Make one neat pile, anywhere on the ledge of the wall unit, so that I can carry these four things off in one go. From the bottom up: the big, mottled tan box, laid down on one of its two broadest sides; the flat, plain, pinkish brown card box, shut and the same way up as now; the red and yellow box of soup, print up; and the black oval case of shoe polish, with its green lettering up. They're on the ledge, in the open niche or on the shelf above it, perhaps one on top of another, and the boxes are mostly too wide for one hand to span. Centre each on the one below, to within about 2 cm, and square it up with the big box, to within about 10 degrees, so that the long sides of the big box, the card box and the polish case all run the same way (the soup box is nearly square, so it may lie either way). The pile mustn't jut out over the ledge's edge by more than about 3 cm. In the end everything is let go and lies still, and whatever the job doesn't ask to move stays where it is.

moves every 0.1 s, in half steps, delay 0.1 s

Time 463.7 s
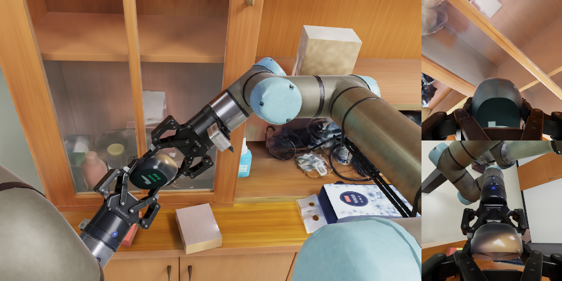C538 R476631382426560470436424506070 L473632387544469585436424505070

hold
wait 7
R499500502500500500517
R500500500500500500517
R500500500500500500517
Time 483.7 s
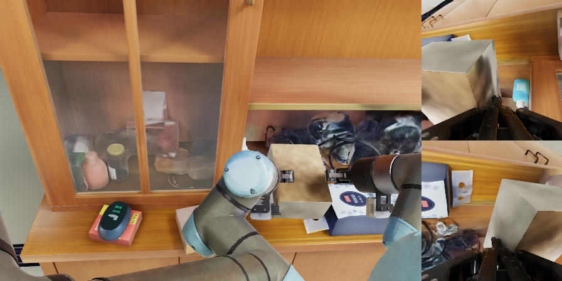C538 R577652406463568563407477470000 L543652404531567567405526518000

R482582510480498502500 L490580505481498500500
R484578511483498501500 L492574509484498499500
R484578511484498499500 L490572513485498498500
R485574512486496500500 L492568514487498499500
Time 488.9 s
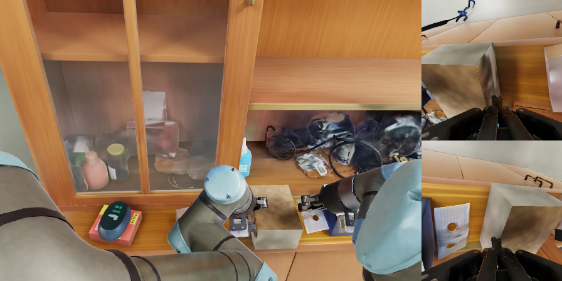C538 R571684410460581543409469473000 L534684407528581551404529508000

R380464496486494489500 L424514478495494490500
R380476496484492488500 L418512480495494490500
R378500495481492488500 L412514478493492489500
R378516495481492488500 L408514478493492489500
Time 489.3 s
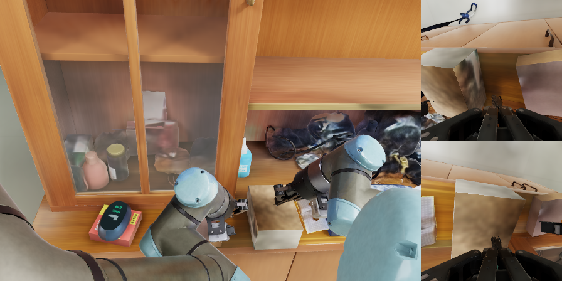C538 R551678408464587534408472472000 L521685402531581550406534504000

R381536494480492487500 L402514476493492489500
R386544495478490486500 L397516473493492489500
R397546495476490485500 L394516474493492489500
R404544495476490485500 L394516474492492486500
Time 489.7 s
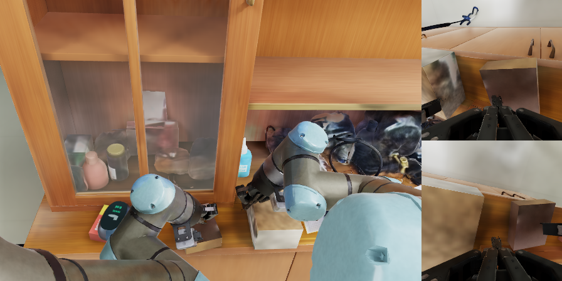C538 R529684407469593519408476470000 L502688398534581548409541497000

R431530497481492488500 L414514479493494489500
R452518498486494492500 L435510483495496492500
R479504499493496496500 L469504493
R490500501 L486502496
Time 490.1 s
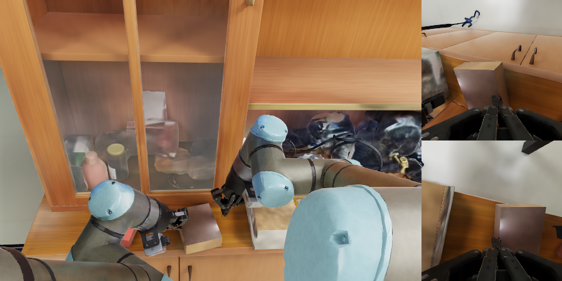C538 R518690406475597507408479468000 L487690394538580546412546492000

hold
hold
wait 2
R501518503 L500516507
R500536504 L499534513
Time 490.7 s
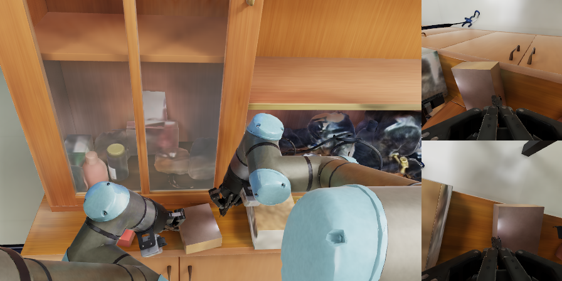C538 R517690407476597506408479467000 L486691394538580546412546492000

R499562506 L496560521500498500500
R499572509 L496570526
R495562504 L500558523
R490544501 L503540518
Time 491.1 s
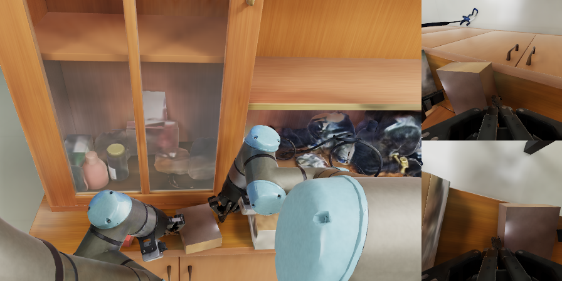C538 R517700408476597506408479467000 L486700397538580547412546492000

R486520496 L510518511
R486510496 L512510507
R492500495 L510502504
R493500496 L506502501
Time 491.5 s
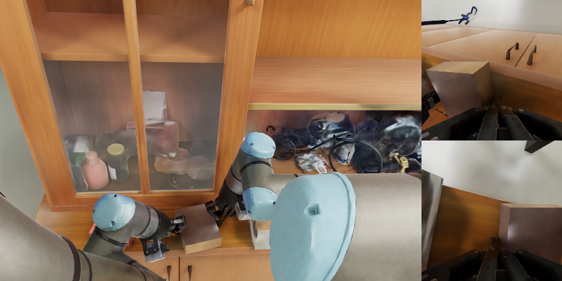C538 R515704408476597506408479467000 L487704400537580547412546491000

R493500496 L506502499
R493500496 L504502500
R493500496 L506500499
R493500496 L506500499
R493500496 L506502499
R493500496 L506502499
R493500496 L506500499
R493500496 L506500499
R493500496 L506502499
R493500496 L506502499
R493500496 L506500499
R495490497 L503490499
R498478496 L501478498
R497466498 L503466499
R497462498 L503462499
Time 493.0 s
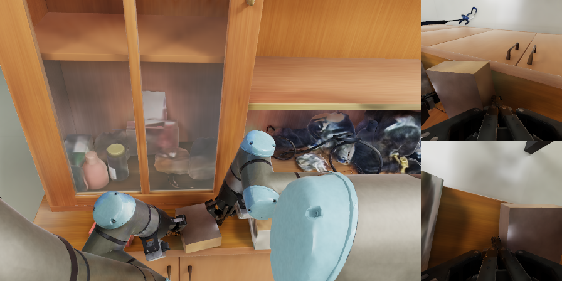C538 R515702408476597506408479468000 L487702399537580546412546491000

R496476500 L502476501
R497488498 L503488502
R496498500 L503498502
hold
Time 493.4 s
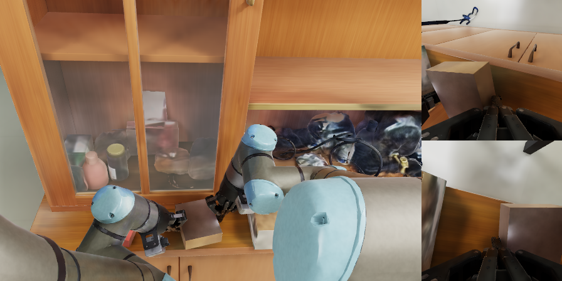C538 R515698408476597506408479468000 L487698399537580546412546491000

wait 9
R507488497 L512488500
R515478498 L521478501
R533460497502504501500 L537460504501504498500
R540454497 L545452504501506498500
R552444497500508500500 L555444506501508498500
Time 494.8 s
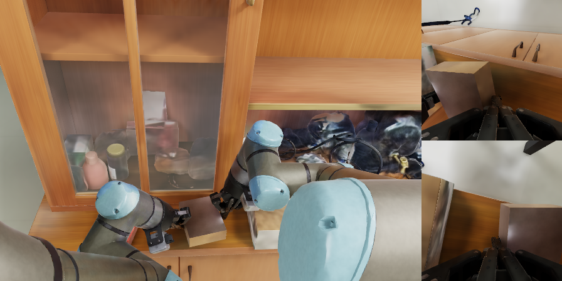C538 R519694408476597507407479469000 L491694400538580546412546492000

R556446497500506500500 L560444506500508500500
R561446500500510500500 L566446511500510500500
R564450500502508501500 L569448510500510500500
R569458503500510500500 L571456514500510500500
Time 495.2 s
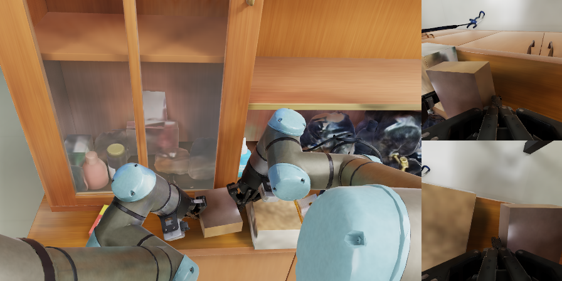C538 R530685408476597508406479473000 L501685401540580544411546497000

R572464505500510500500 L577462517501510498500
R576476507500512500500 L580476519501512498500
R577482508500510500500 L582486520500512500500
R578490511500510500500 L583494521500512500500
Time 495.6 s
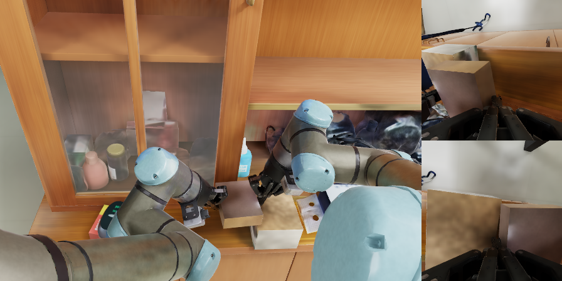C538 R544679409477597510404480480000 L514678404544580542412547503000

R577496513499510502500 L582498523500510500500
R576498514502510501500 L582504523498510499500
R576502514502508501500 L582506523500510500500
R570506513500506500500 L577508520500508500500
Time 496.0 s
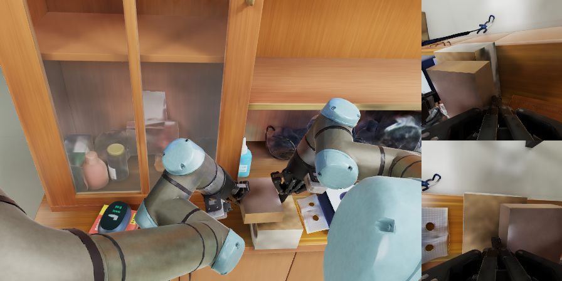C538 R558678411478597512403479486000 L529678409546580539412547508000

R564508511499506502500 L569508517500508500500
R540514508 L545514511
R521522504 L527524505
R504524500 L510526499
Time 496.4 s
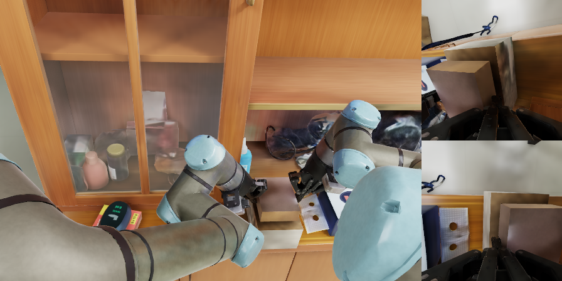C538 R569680413478597512403479489000 L539680412548580537412547512000

R501520498 L507520500
R498510499 L503510499
R498504499 L503508499
R500502500 L499506497
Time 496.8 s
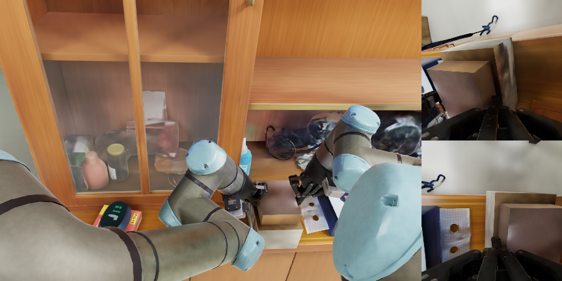C538 R570683413478597512403479489000 L540682412548580537412547512000

R504502500 L495504497
R507502500 L492504497
R510500499 L491500499
R506500499 L493498500
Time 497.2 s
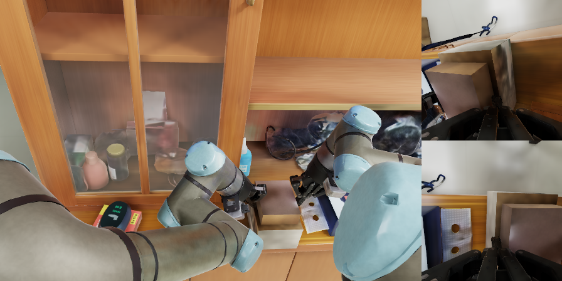C538 R570683414478597512403479489000 L539683411548580536412547512000

L496498500
hold
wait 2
R501480498 L500482493
R503460495 L498462485
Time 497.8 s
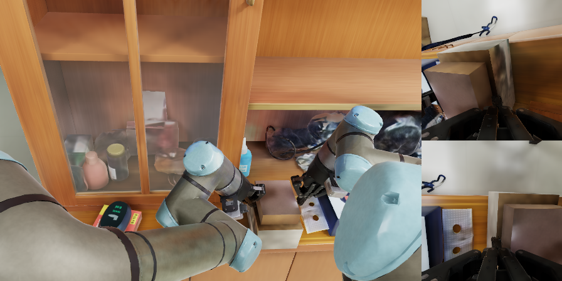C538 R571683413477597512403479489000 L538683411548580536412547512000

R483436489502500501500 L475448475
R461428483505502503500 L452446470500502500500
R418448480508502505500 L413472477503506499500
R396474478511504509500 L391496486504508498500
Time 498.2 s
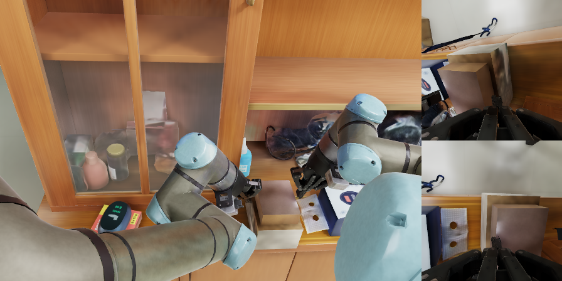C538 R567672411476596514403478489000 L533674407548580536413547513000

R382496478511504509500 L375514493504508498500
R386498479511504509500 L378508492504508498500
R390504481511502509500 L378506492504508498500
R392508480510502511500 L377504494504508498500
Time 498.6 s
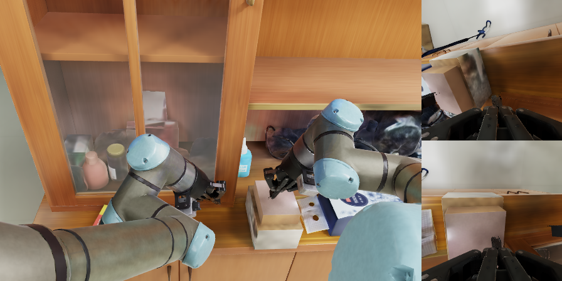C538 R546671407471594521404473490000 L511675405551578536414548519000

R394512481510504511500 L375504493504508498500
R395514479511504509500 L375504493504508498500
R397516480511504509500 L376504491504508498500
R399518480511504509500 L377504494504508498500
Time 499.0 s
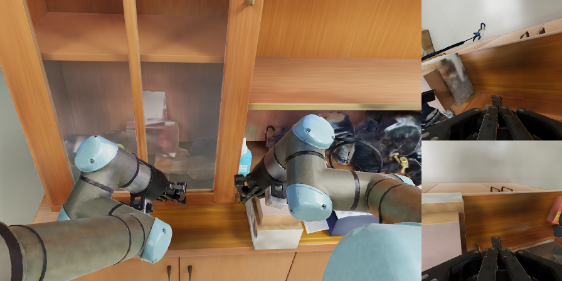C538 R527673404466590528406468490000 L488676404554577535416548524000

R397524480510504511500 L376506491504508498500
R397526480511504509500 L375508493504508498500
R392530480513504510500 L376510491504508498500
R391530479513504510500 L378512492504510498500
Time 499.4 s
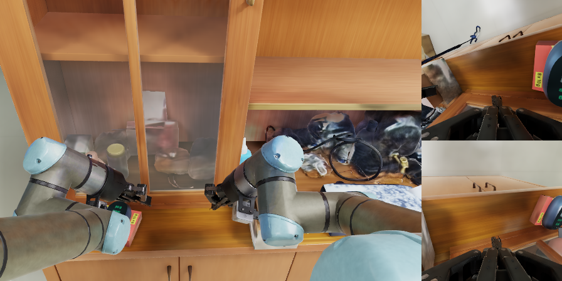C538 R508677400461585535408462490000 L465677403557575534418549530000

R387534477511504512500 L379518490504510498500
R384536477511504512500 L379524490504510498500
R383538476511504512500 L390530491504508498500
R381536475511504512500 L398534490502510497500
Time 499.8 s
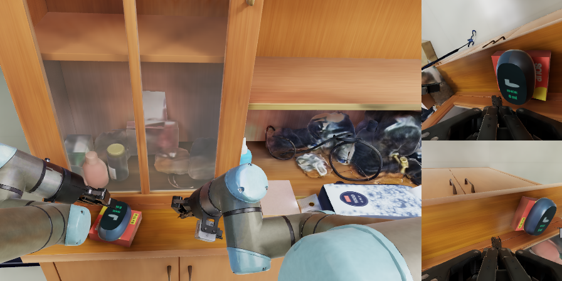C538 R487683397456579542411457489000 L443680401560573532421549536000

R384534477513504510500 L414540491502510497500
R388530480513504510500 L423544492504510498500
R411524484509502508500 L449540492503506499500
R433516487506502506500 L462532493501504498500
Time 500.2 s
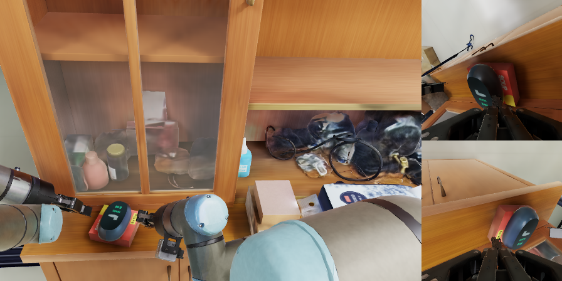C538 R467689393452573549413452487000 L427687399563571530424550542000

R468508494 L483518497
R485504498 L491510499
hold
hold
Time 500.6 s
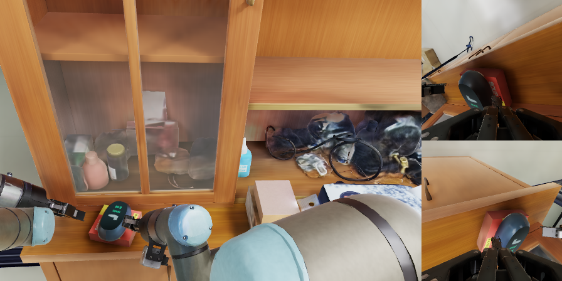C538 R460690391451571551414450487000 L424690398564571530425550543000

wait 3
R503518511 L503518511
R505536522 L503536521
R507560538500498500500 L508560533500498500500
R506570544 L512570538
R498558537 L517558529
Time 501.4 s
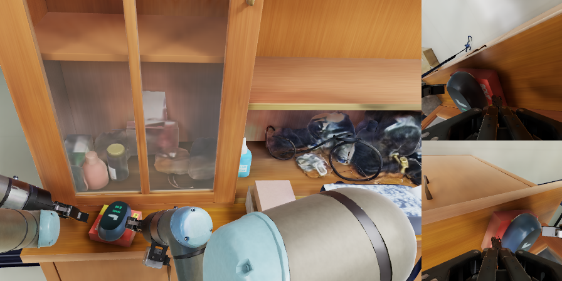C538 R461698396451571551414450486000 L424697402564571530425550543000

R491538522 L519538519
R486514510 L517514506
R485506505 L515506502
R492500502 L510500499
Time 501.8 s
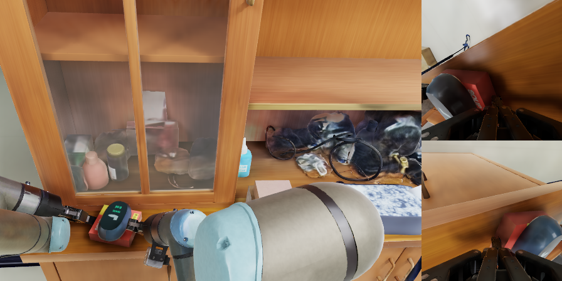C538 R459704400451571551414450486000 L427704406564571530425550542000

R496502500 L506500499
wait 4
L501500498
R497500501 L504500498
hold
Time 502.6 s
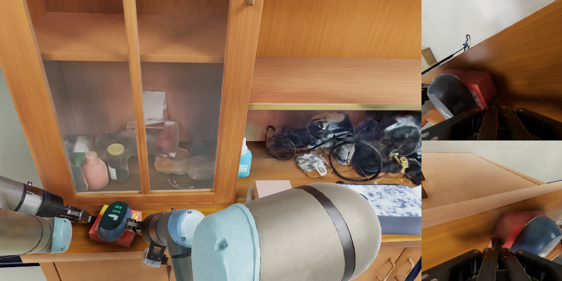C538 R459704400451571551414450486000 L428704405564571530425550542000

hold
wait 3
R496500500 L503498499
hold
hold
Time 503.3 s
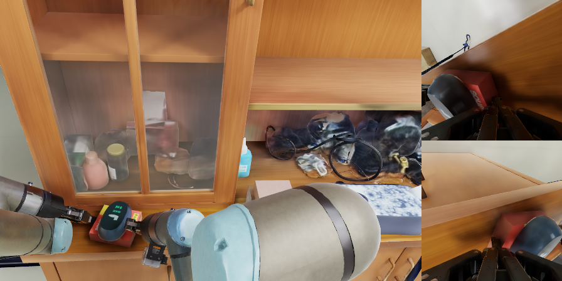C538 R458704400451571551414450486000 L429704405564571530424550542000

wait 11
R498488496 L505488496
R498476492 L505476492
R498464487 L505466489
R498462487 L505466489
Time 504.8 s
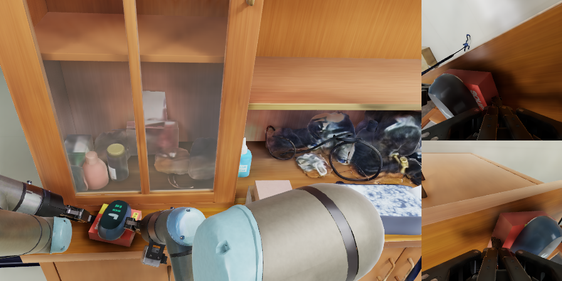C538 R458702400451571551414451487000 L429701404564571530424550542000

R498474492 L504478493
R498486496 L502490497
R497496498
R497496498
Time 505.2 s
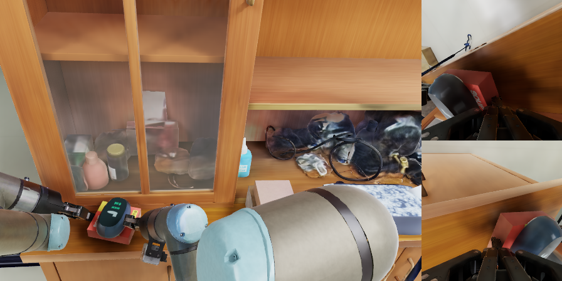C538 R459699398451571551414451487000 L429698403564571530424550542000

R497496498
R497496498
R497496498
R497496498
R496496500
R496496500
R496496500
R497496498
R497496498
R511492497502496501500 L515494498500498500500
R523486498 L530490497
R547478496502494501500 L554482493500496500500
R559472497 L565478494
R573468496499494502500 L580472493501496498500
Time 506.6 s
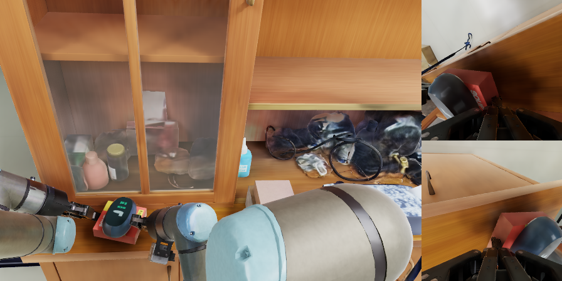C538 R464697398450571550414451485000 L435696403563571531423550541000

R577466498 L583470495
R580464500500494500500 L586468495500496500500
R581462503502494501500 L586466497500496500500
R580462505502492501500 L587466500500494500500
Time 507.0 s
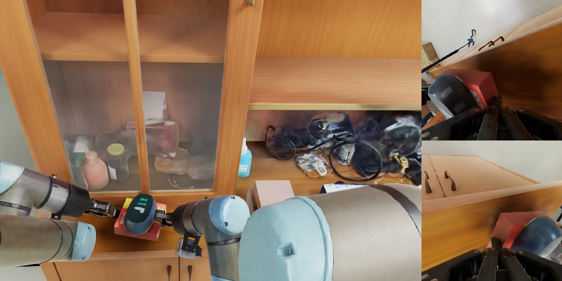C538 R479691398449571548415450483000 L449690402562571533423550539000

R580462505502494501500 L586466502
R578462506500494500500 L585466503500494500500
R579462509500494500500 L587464505
R580462512500494500500 L587464507501494498500
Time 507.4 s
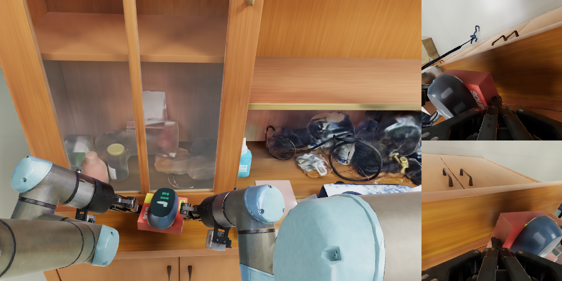C538 R494685399447571546416450480000 L464685402561571535421550536000

R580464512502494501500 L586464509
R579464514502494501500 L585464511501494498500
R579466514501492503500 L587464512
R579466516500494500500 L587466512500494500500
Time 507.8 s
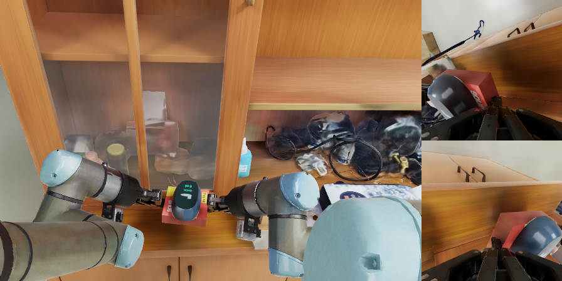C538 R509679402445571545416450477000 L480679404560571537420550533000

R581466517500494500500 L589468513
R581468517500494500500 L587470512500494500500
R581470517502492501500 L589472513
R581474517502494501500 L589476513500494500500
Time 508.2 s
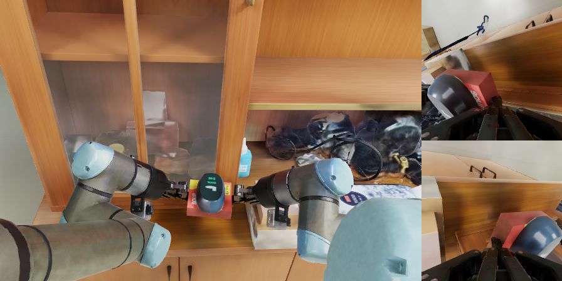C538 R525674405444571542417450474000 L495673406558571539419550530000

R583474519502494501500 L589476516501494498500
R583478519499494502500 L590482514500494500500
R583480519500492500500 L590484514500496500500
R584484517500494500500 L591490512500496500500
